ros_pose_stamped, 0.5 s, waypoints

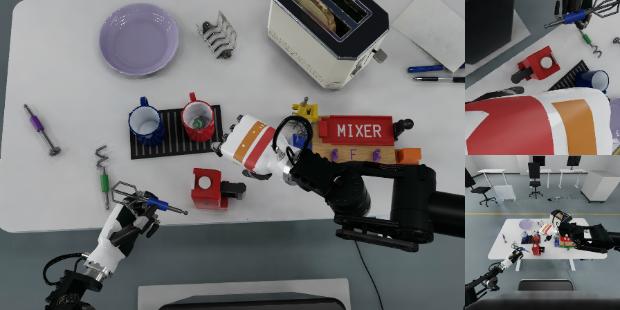R 375 29 246, -9 40 -91, 55 78 29, 47, tips -51 100 197, -57 165 213, -55 106 159, -75 108 152, -96 111 146. L 319 175 189, 55 -62 55, 73 5 -68, 15, tips 35 117 187, 39 166 195, 42 129 142, 58 138 132, 77 146 123. Camera 166 35 1075, 26 -1 -97, -3 -100 0
right_pose: {position: {x: 0.3755, y: 0.0287, z: 0.2464}, orientation: {x: -0.274, y: -0.939, z: -0.183, w: 0.104}}
right_gripper: {position: 0.0467}
right_thumb: {thumb_x: -0.0515, thumb_y: 0.0998, thumb_z: 0.1974}
right_index: {index_x: -0.0572, index_y: 0.1645, index_z: 0.2132}
right_middle: {middle_x: -0.0546, middle_y: 0.1064, middle_z: 0.1587}
right_ring: {ring_x: -0.0751, ring_y: 0.1078, ring_z: 0.1518}
right_little: {little_x: -0.0955, little_y: 0.1113, little_z: 0.1459}
left_pose: {position: {x: 0.3188, y: 0.1752, z: 0.1894}, orientation: {x: -0.025, y: 0.471, z: -0.689, w: 0.550}}
left_gripper: {position: 0.0149}
left_thumb: {thumb_x: 0.0347, thumb_y: 0.1173, thumb_z: 0.1874}
left_index: {index_x: 0.0390, index_y: 0.1664, index_z: 0.1955}
left_middle: {middle_x: 0.0423, middle_y: 0.1289, middle_z: 0.1420}
left_ring: {ring_x: 0.0575, ring_y: 0.1380, ring_z: 0.1320}
left_little: {little_x: 0.0770, little_y: 0.1457, little_z: 0.1230}

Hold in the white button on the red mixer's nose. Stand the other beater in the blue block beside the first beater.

right_pose: {position: {x: 0.4055, y: -0.0766, z: 0.3431}, orientation: {x: -0.156, y: -0.979, z: -0.119, w: -0.051}}
right_gripper: {position: 0.0535}
right_thumb: {thumb_x: -0.0514, thumb_y: 0.1001, thumb_z: 0.1974}
right_index: {index_x: -0.0572, index_y: 0.1641, index_z: 0.2132}
left_pose: {position: {x: 0.3019, y: 0.1129, z: 0.2306}, orientation: {x: 0.269, y: 0.510, z: -0.634, w: 0.515}}
left_gripper: {position: 0.0000}
left_thumb: {thumb_x: 0.0347, thumb_y: 0.1170, thumb_z: 0.1875}
left_index: {index_x: 0.0390, index_y: 0.1665, index_z: 0.1955}
left_ring: {ring_x: 0.0575, ring_y: 0.1379, ring_z: 0.1319}
